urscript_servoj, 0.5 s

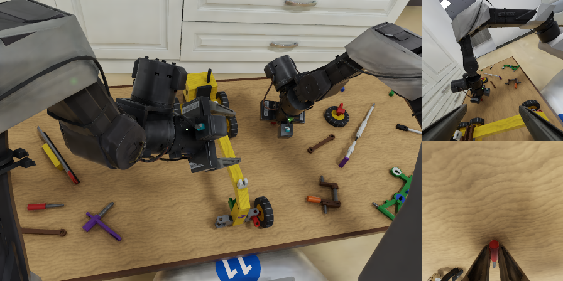R joints 23 138 -88 -2 -21 -152, 469 -173 308, 41 -8 -91, 20 98 0, 12. L joints -37 98 -34 -40 -25 61, 273 31 533, 22 -85 -48, -91 0 -42, 76. Camera -39 181 992, 54 -20 -81, -19 -97 12
servoj([0.4018, 2.4062, -1.5319, -0.0262, -0.3707, -2.6614]) # right
rq_move(224) # right
servoj([-0.6527, 1.7066, -0.5865, -0.7022, -0.4366, 1.0724]) # left
rq_move(50) # left

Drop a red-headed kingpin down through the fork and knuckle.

servoj([0.4336, 2.3020, -1.5443, 0.1977, -0.2259, -2.5705]) # right
rq_move(255) # right
rq_move(48) # left
